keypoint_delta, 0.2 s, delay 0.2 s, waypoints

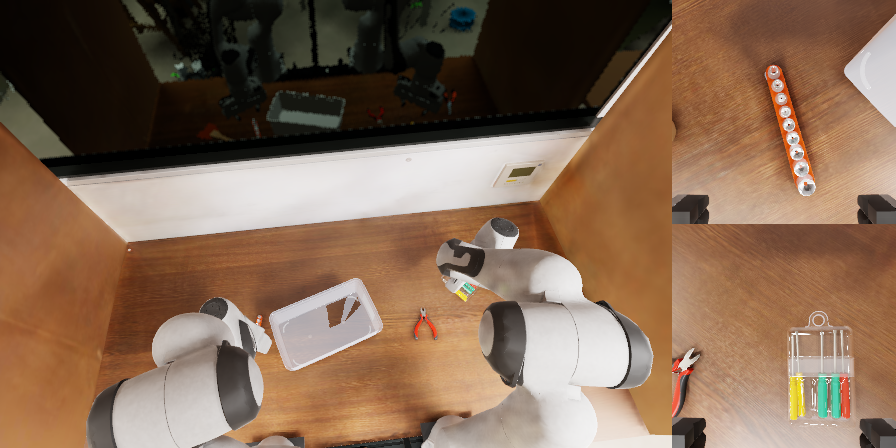R 381 1073 419, -8 99 -7, 75 11 65, 78. L -307 1115 242, 0 100 -1, 92 -1 -39, 78. Camera 1203, -2 87 50, 100 2 0

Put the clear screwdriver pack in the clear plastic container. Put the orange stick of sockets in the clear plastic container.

R521550522501499493495501499 L495535499500500503500500501
